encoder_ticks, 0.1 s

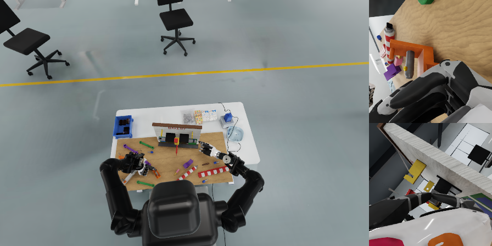R joints 50 -36 0 64 42 20 -7, 476 -133 196, 44 81 38, 58 7 -81, 0, tips -23 132 185, -25 157 191, -32 130 140, -50 131 137, -69 135 136. L joints -77 21 41 -73 -34 11 33, 316 197 40, -4 -79 -61, 22 58 -78, 42, tips 25 116 191, 27 177 196, 33 132 138, 50 134 137, 68 137 134. Camera 8 -25 1314, 49 -1 -87, -2 -100 0
2615,1637,2043,2777,2521,2279,1964,0,-23,132,185,-25,157,191,-32,130,140,-50,131,137,-69,135,136,1170,2290,2519,1215,1657,2178,2425,42,25,116,191,27,177,196,33,132,138,50,134,137,68,137,134

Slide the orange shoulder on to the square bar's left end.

2615,1637,2043,2777,2521,2279,1964,0,-23,132,185,-25,157,191,-32,130,140,-50,131,137,-69,135,136,1154,2272,2559,1216,1619,2164,2402,35,25,117,191,27,177,196,33,132,138,50,134,137,68,137,134
